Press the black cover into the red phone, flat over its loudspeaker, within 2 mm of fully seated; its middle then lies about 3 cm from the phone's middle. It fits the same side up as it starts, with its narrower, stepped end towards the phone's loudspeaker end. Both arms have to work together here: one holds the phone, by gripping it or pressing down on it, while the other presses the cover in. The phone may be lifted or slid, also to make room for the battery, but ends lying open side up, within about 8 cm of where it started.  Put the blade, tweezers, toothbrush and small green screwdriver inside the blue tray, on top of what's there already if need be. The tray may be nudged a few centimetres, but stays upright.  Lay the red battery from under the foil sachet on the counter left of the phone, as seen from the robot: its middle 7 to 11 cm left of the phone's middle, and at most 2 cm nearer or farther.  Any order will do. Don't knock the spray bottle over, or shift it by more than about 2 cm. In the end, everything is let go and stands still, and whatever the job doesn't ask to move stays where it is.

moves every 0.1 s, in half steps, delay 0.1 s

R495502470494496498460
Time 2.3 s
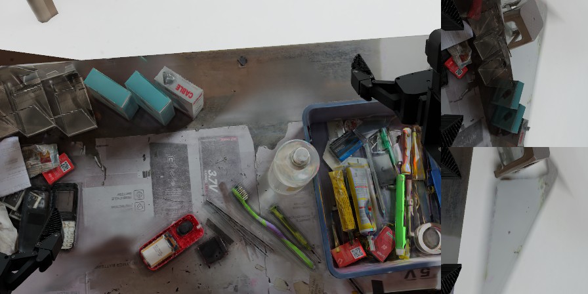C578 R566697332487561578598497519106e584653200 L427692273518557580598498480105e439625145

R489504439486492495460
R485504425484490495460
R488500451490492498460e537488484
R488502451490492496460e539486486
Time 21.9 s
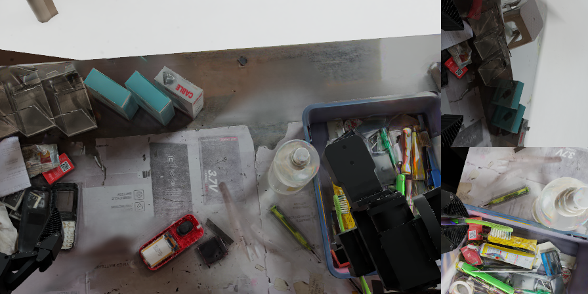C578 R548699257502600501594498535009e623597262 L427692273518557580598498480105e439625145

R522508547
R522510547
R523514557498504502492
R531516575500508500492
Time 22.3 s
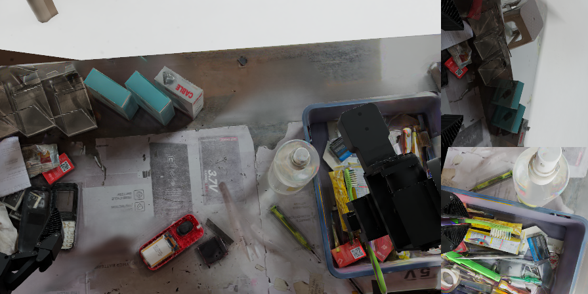C578 R552701265501600501594499533009e624594262 L427692273518557580598498480105e439625145

R520508551
R516518543
R518532547500504502492
R523538555500506502492e494516502
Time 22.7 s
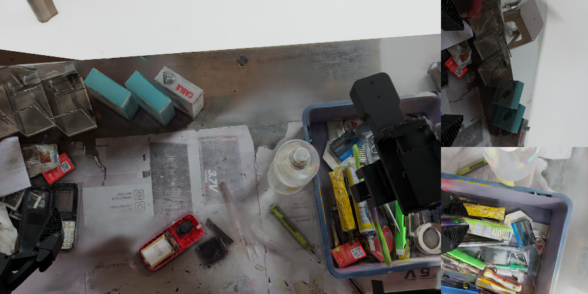C578 R556706277500600501596499529009e623593263 L427692273518557580598498480105e439625145

R516526533e498516500
R507528516
R502532506
R504532502
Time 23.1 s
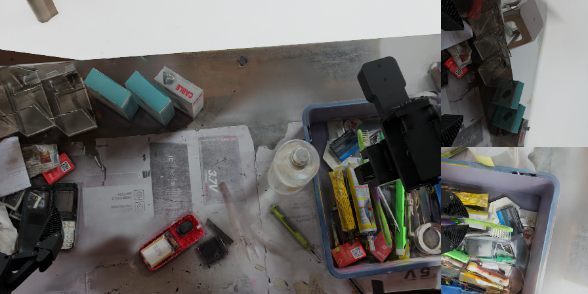C578 R559712282500600500596500528009e622595263 L427692273518557580598498480105e439625145

R504528500
R502524500
R502518500
R502516500
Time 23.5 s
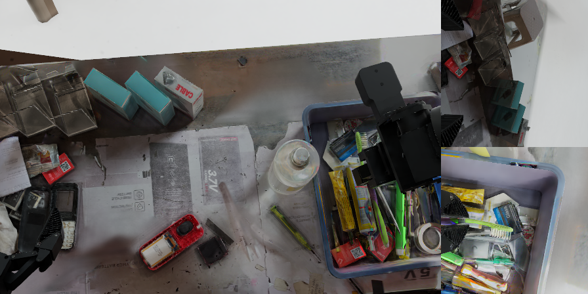C578 R559716282500600500596500528009e621597264 L427692273518557580598498480105e439625145

R502516502
R500516500
R500514500
R500508500
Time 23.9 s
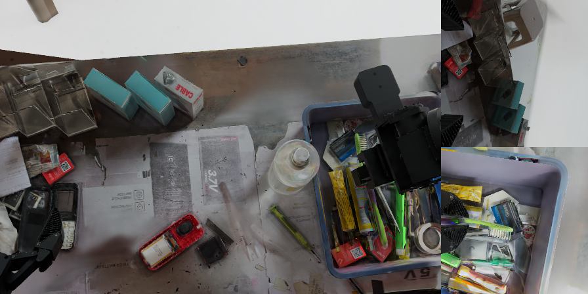C578 R560719282500600500596500528009e620599265 L427692273518557580598498480105e439625145

hold
hold
hold
R500500502500500500516
R500500502500500500516
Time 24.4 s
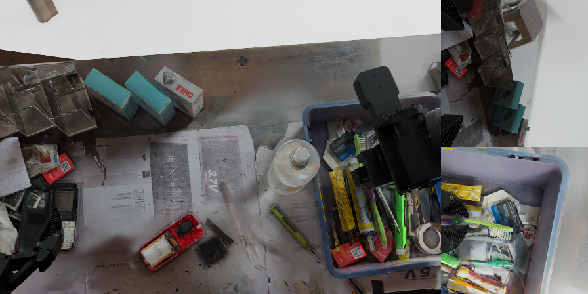C578 R560720282500600500596500528010e620599265 L427692273518557580598498480105e439625145

R500500500500500500513
R500500500500500500505
hold
hold
